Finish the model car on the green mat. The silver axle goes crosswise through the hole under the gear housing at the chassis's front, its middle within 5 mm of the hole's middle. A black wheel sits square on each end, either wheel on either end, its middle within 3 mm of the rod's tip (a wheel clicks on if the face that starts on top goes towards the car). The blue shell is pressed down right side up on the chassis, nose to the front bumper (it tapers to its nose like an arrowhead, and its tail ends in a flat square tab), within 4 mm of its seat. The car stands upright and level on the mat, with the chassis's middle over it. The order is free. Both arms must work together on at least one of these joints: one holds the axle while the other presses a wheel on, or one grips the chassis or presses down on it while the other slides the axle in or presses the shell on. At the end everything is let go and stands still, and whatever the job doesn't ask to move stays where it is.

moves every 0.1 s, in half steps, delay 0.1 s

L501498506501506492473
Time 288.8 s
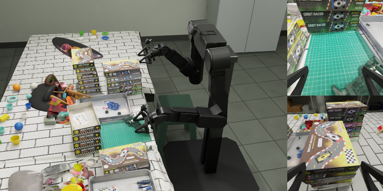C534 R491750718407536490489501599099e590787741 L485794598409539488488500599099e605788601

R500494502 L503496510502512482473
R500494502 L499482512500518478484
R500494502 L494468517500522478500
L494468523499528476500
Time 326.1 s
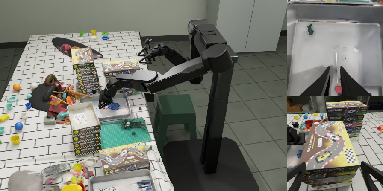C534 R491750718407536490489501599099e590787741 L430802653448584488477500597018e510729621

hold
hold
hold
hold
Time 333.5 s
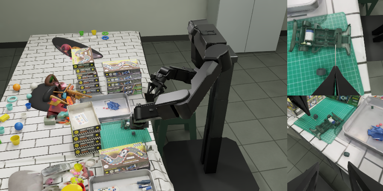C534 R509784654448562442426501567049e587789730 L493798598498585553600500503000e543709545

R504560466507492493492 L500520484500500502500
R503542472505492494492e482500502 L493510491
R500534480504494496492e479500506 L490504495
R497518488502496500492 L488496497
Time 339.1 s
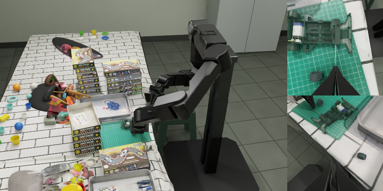C534 R510796647454567442422501563007e584789729 L493805598500586551600501500001e540712548

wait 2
L500500504500502500500
L499500506
L499500510
L499500510502502500500
L499500508
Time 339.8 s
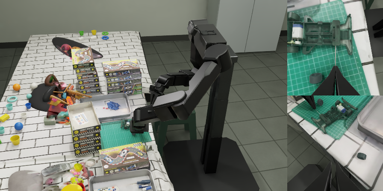C534 R510796647454567442422501563007e584789729 L493805599500586551600501499001e540713548

L500500504
hold
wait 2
R489504489498496502500 L500500502
R480508478498492502500 L500500504498500500500
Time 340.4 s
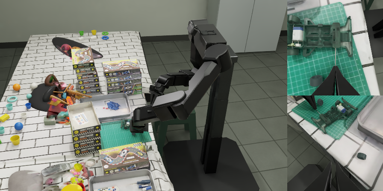C534 R510796647454567441422501562007e582789729 L493805600500586552600501498001e540713548

R469514467498488502500 L501500506496500500500
R466516460496484504500 L501498510
R461524452494482501500 L501496512
R457526449494482501500 L503496514500502500500
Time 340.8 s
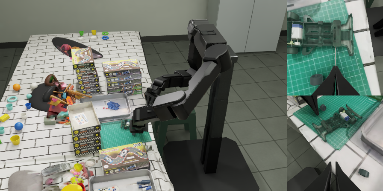C534 R504798641458564435416500555007e574789728 L493806599500587549600501499000e539713548

R470522465498488500500 L503496514
R477518467498490498500e452490493 L503496514
R481514466494488499500 L503496512
R477518469498488502500 L503494512
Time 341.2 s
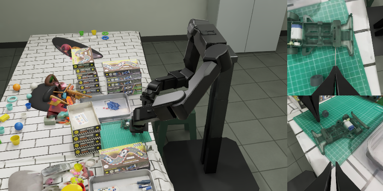C534 R498801633463561429411501546007e564787726 L492806600500588548600501499000e539713549

R478516480498494500500 L503496510
R490516481500494498500 L502496504
R496512477
R496506477496496500500
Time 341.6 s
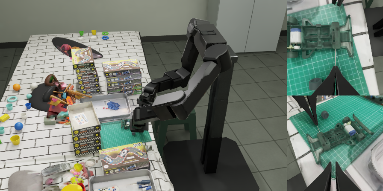C534 R494804630466560428409500542007e558786725 L493806601500587549600501498001e539713549

R498502482
R499508486
R502506482e486496497
R504502482e486494499
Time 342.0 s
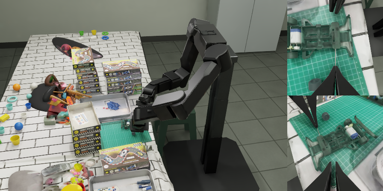C534 R493805626467559426409500541007e556785724 L493806602501587549600500498001e539713549

R503502488
R501504494
R502504496
hold
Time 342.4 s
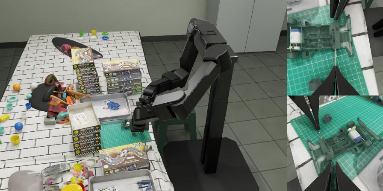C534 R493805625468559426408500540007e554784723 L493806602501587549600500498001e539713549

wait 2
R503502494 L498500502
R503502492 L499500506
R503502488 L499500510
R503500486 L500500516
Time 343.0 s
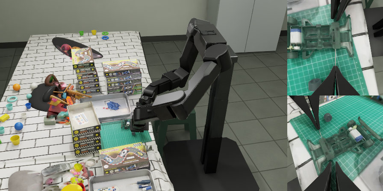C534 R493806625468559426409501540007e554784723 L493806602500587549600500498001e539713549

R504498484 L500500520
R503498486 L501500524
R501498490e488494501 L502502522
R501498492e485494504 L502502522
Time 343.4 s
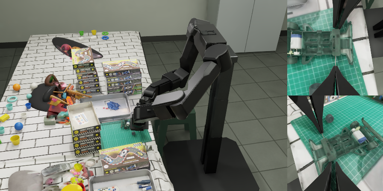C534 R494806623468559426409501541007e554784722 L493805604500587549600501499001e539713549

R502498496 L502502516
R499502506 L503502512
R499504506 L503502508
R501504506 L503504508
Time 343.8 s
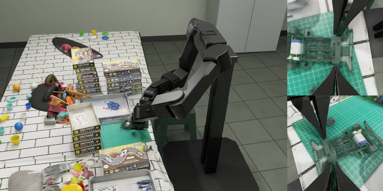C534 R494805621468559426408500540007e552784722 L493805606500587548600501499001e538713550

R500502504 L501504506
L501502506
L500502504
hold
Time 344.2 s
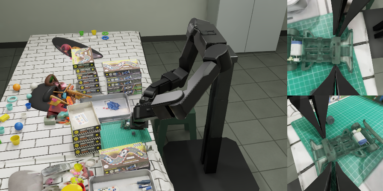C534 R494806622468559426408501540007e552784722 L493805606500587549600501498001e538713550

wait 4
L502502498498500500513
L502502498498500500513
L502500502500500498510
hold
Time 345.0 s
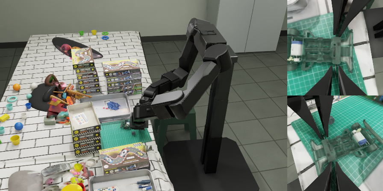C534 R494806622468559426408501540007e552784722 L493805606500588548600501498011e538714550

hold
hold
hold
R503494506 L500494496
R507488513 L500488496
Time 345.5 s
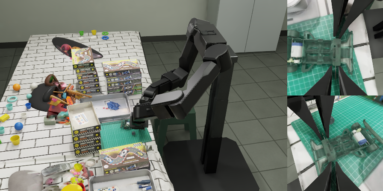C534 R494806622468559426408501540007e552784723 L493805607500587549600501498012e537713550

R509482525 L497478492
R513472532 L497468492
R513472544500514500538 L484462478506498503532
R505472551502524500538 L473462471510496505532
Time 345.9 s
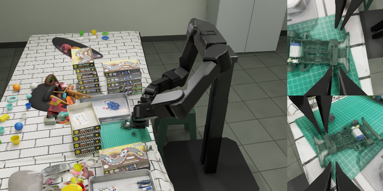C534 R496804627468561427409501541013e555784726 L494803607502586550600498498018e538713550

R507474547502530500525 L461476452510492505520
R501476548502536498505 L450480440512488505500
R501476546502538498500 L444492438510486505500
R502476540500538498500 L450500444510488503500
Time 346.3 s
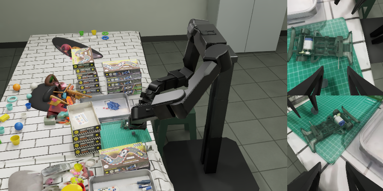C534 R496802638454565440421500561044e565787728 L490800602501581559600499500043e539711549

R502474534498538498500 L466502462504490502500
R500476536500536498500 L478500484498494502500
R502482522498522498500e517504492 L492496499
R494488517496512500500e499500506 L492496499
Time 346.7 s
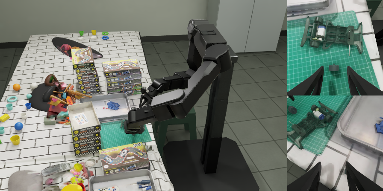C534 R496800646442567455438500579044e574789725 L485800596497579561600500505043e538712549

R492494517500506500500 L492496499
R490496523 L492496497
R488494519500506502500 L494496499
R486494521498506502500 L496496500
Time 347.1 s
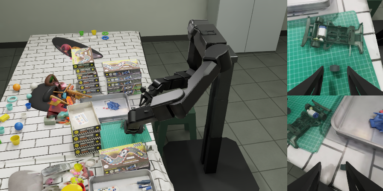C534 R496800649441568457442501581044e574789726 L485800596497579561600500505043e538712549

R488496519500506502500
R490496521500506500500
R490496519500506500500e493498513
R490494517500506502500e493498513
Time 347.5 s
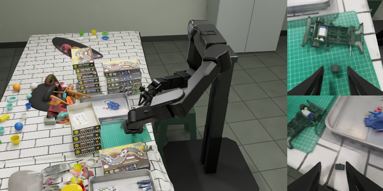C534 R494800652440568459444501583044e574789727 L485800596497579561600500505043e538712549

R493494509
R496490498
R496488496
R496490498
R496488498
R496490498
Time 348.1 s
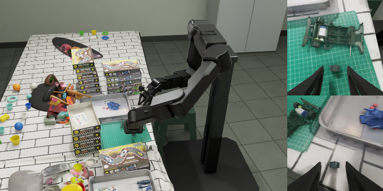C534 R494801654439569460446501584044e574789729 L484800596497579561600500505043e538712549

R496492498
hold
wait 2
R500502500500506500500 L500506500
R500504502500510500500 L500510500
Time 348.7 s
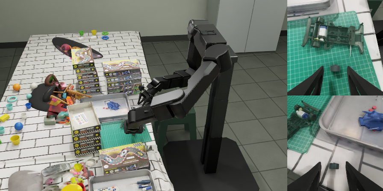C534 R493800654438568461447500585044e574789728 L484800596497579561600500505043e538712550

R504508496500512498500 L498516500
R504512496500512498500 L500520498
R511522495498508496500 L504524496
R510526499500506496500 L507526495
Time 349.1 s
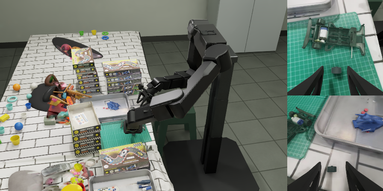C534 R491798654434566465453500588044e574789725 L484800597497579562600500505043e537712550

R508534501503504494500e502500504 L507526493
R508536499503502494500e497498510 L507526493
R508536497 L507526495
R503536506 L505526494
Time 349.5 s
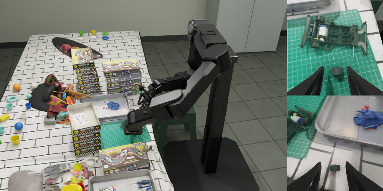C534 R492801653433566466456501590044e575789725 L484803596496578562600501505043e537714551

R503536506 L507520495
R505536507 L507516493
R505530507 L507514493
R505526507 L507514493
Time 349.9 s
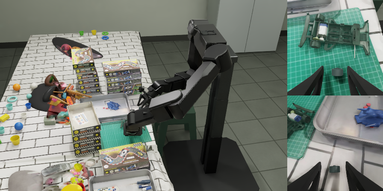C534 R492803653433566466456501590044e575789725 L483804597496578562600501505043e536715552

R505522507 L509514493
R505522507 L509514495
R505520507 L508510497
R503520506 L504506496
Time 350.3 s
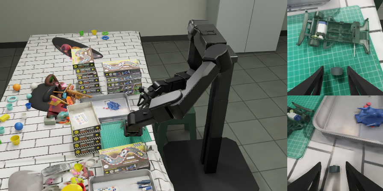C534 R492803653433566466456501590044e575789725 L484805596497579562600500505043e536715552

R504516504
R504510502
R504506502
R502504502
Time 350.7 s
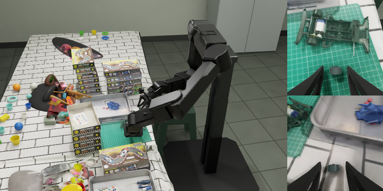C534 R492805654434567467456500590044e575789726 L484806596497579561600500505043e536715552

hold
hold
hold
R500506500
R500510500
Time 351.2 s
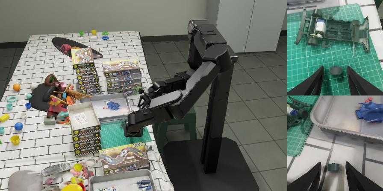C534 R492806654434567467456500590044e576789726 L484806596497579561600500505043e536715552

R502510500
R502504500
hold
hold
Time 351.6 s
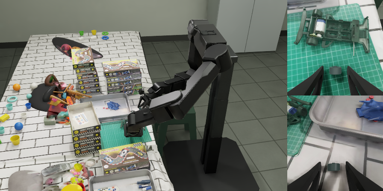C534 R493807654434567467456500590044e576789726 L484806596497579561600500505043e536715552

hold
R502498500500500500486 L500500500500500500487
R504498502500500500487 L500500500500500500487
R504496502500500500493 L500500500500500500492
R504498502
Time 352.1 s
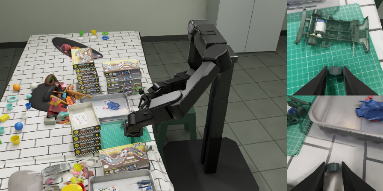C534 R492807654434567467456500590029e576789726 L484806596497579561600500505029e536715552

hold
hold
hold
hold
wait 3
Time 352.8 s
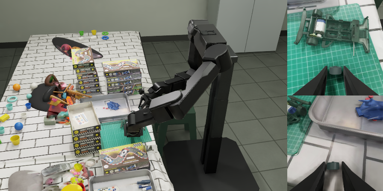C534 R493807654434568467456501590029e576789726 L484806596497579561600500505029e536715552

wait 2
R500500500500500502483 L500500500500500502483
R498500500500500502483 L500500500500500500483
R500500498500500500491 L502498502502500500490
R498498496500500500494 L500498500502500500493
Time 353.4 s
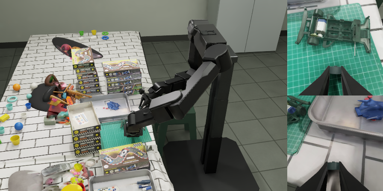C534 R493807655434567467456500590019e576789727 L484806596496579561600501505020e536715552

R498498496498500500494 L502500500500500500493
R498498496498500500494 L498500500500500500493
R501494492500496500504 L500492502
R503490488500490500500 L498486500
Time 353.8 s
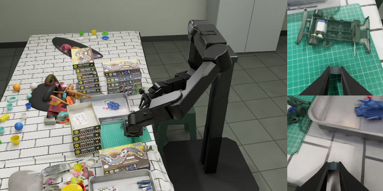C534 R493807655434567467456500590019e576789727 L484806596496579562600501505020e536715552

R506482483500484502500 L498480500
R506478479498480502500 L498474502
R505476474498476502500 L502474502502502502490
R501472470500474504500 L502472502
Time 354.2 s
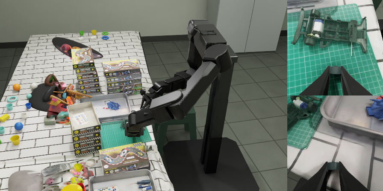C534 R496807651440569460446502584019e574789729 L486805596498579561600499505020e537715551

R496470463499468506500 L503476506502504504490
R494472457497462506500 L505478507502506504490
R490480459499462506500 L508482505502506504490
R490488461500464504500 L508482503500506504490
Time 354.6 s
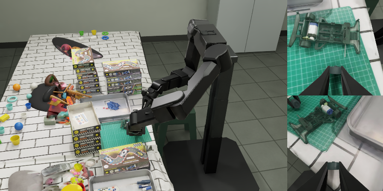C534 R498803643451568445427502568019e566787732 L488804597499579561600499502020e538714550

R492498459502464502500 L508486503500506502490
R490500459502464502500 L508486505502506502490
R488500461502464502500 L508490505502506504490
R483504466504466502500 L510494503
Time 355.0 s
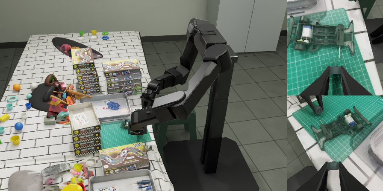C534 R499801632470566432409502542019e553783732 L491803598502579562600499498020e539713549

R484506484504480500500 L506494503
R479510490502482500500 L504498502
R485512486500476500500 L502502502500502500490
R477516492504480500500 L504504502
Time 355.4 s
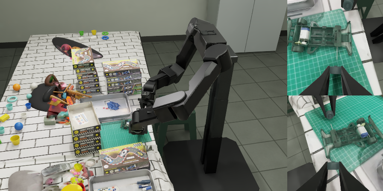C534 R499802628481566427404502527019e545779731 L492803598501579562600501498020e540713548

R472510495504484502500 L502506502
R478512498502486500500 L502506500
R480512498502488500500 L502508502
R478512500502488500500 L502510504
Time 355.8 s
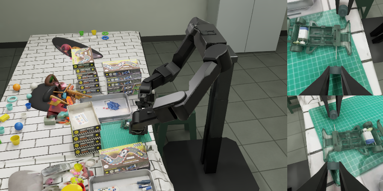C534 R497804626490567426401501514019e537775730 L492804598501579562600500497020e540713548

R478510498502486500500 L500510504
R480506500502492500500 L500508502
R484500500 L498504498
R494496497
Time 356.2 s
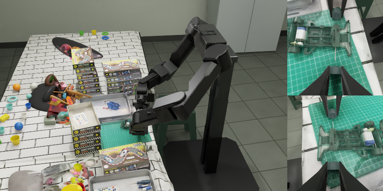C534 R494806627496568426400501507019e532772730 L493805598502579562600500497020e540714548

R494496495
R494496495
R494496497
R496496500
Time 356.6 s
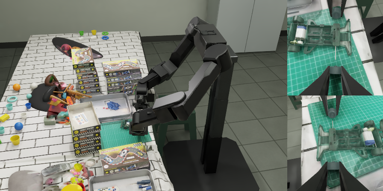C534 R494806626496568426400501507019e532772730 L492805598502579562600500497020e540714548

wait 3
R498500496 L500502502
R499502494 L500502504
R499502492500498500500 L499504506500498500490
R501502488 L501504506
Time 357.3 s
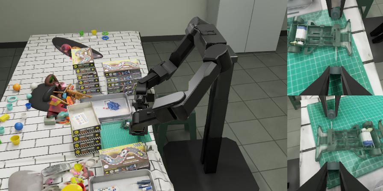C534 R493806626496568426400501507019e531771729 L492806598501579561600501497020e539714549

R501500490 L503502506
R503500492 L503500506
R502500496 L501500506
R502500496 L501500506
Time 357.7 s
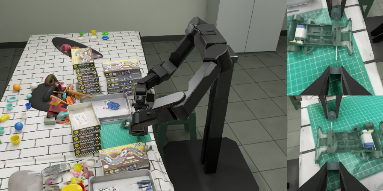C534 R493806625496567426400501506019e531771729 L492806598501579561600500498020e539715549

R502500496 L502500504
R502500496 L502500504
R502500496 L502500504
hold
hold
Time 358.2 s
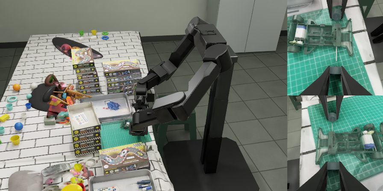C534 R493806625496567426400501506019e531771728 L492806599501579561600500498020e539715549

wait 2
R500502498500498500500 L504502504
R500502496 L505502511
L505502513
R500502498 L506502519
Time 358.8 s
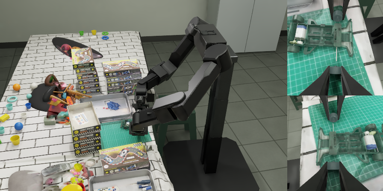C534 R494806624497567426400501505019e531771728 L492806599501579561600500499020e539715549

L508502521
L508502523
L507500525
L507500527
